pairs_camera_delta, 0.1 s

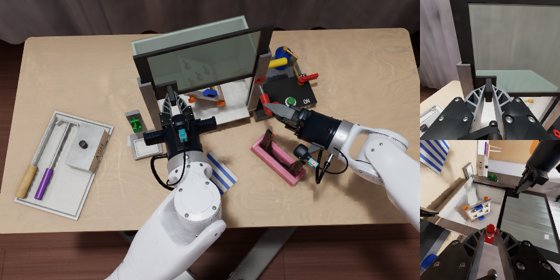R 130 -71 828, -84 -43 33, -26 -23 -94, 17. L -78 -87 776, -25 -82 51, 97 -25 9, 12. Camera 990, 0 -32 -95

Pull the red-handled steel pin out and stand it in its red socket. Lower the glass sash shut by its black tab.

R: position x=+2 y=+4 z=+0 rotation rx=-0.3 ry=+0.0 rz=+0.1 grip=-13 | L: position x=+0 y=+0 z=-1 rotation rx=+0.3 ry=+0.1 rz=+0.0 grip=-12
